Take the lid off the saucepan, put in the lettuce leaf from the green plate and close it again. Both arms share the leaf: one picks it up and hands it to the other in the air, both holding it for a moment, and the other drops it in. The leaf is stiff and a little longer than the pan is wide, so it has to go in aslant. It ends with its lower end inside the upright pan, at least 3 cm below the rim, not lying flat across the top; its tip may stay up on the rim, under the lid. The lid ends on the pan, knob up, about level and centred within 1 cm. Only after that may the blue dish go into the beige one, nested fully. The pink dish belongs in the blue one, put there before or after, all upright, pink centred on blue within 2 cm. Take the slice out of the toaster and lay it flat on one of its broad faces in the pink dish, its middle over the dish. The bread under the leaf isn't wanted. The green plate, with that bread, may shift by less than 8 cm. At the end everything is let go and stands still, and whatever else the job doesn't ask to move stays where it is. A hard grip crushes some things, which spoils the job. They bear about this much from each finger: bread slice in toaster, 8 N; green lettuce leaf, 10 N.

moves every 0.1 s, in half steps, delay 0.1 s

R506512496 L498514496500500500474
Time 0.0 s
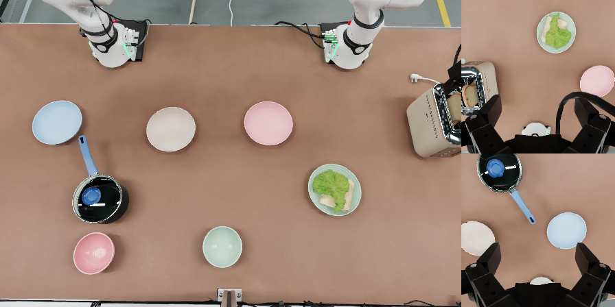C571 R351639326501600500401501517087e367596439 L622626325500600499400501505088e632594437

R510522490500504500500 L494530490500500500474
R521552477500508500500 L487566478500498500476
R535576463498514500500 L481596466500496500492
R551606451498518500500 L471634457
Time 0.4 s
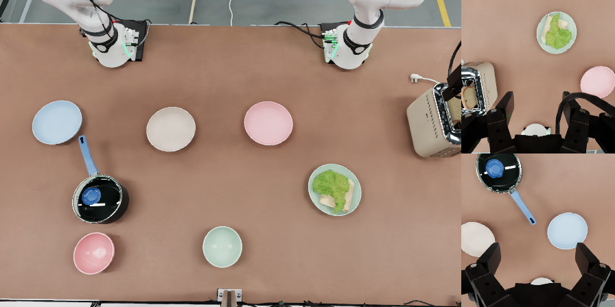C571 R352642324501600501402501518087e367596439 L622631323501600500400501505062e632594436

R561624444500522500500 L463658451500494500500
R565634442500522500500 L459670449500492500500
R567636440500524500500 L459674449498492500500
R564634438498524500500 L461672449498492500500
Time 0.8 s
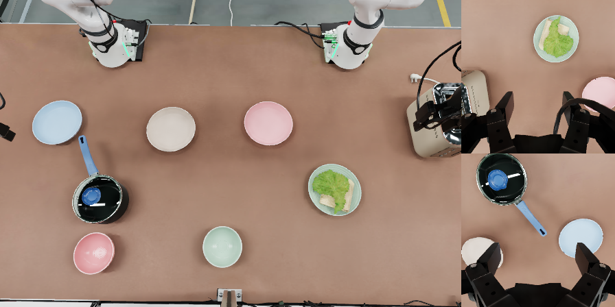C571 R360660316500600501404500527087e368597434 L618654315500600500400500503062e631595433

R563632440498524500500 L463668449498492500500
R563630440498524500500 L463666449498492500500
R563630440498526500500 L463664447498492500500
R562630438498526500500 L463664445498492500500
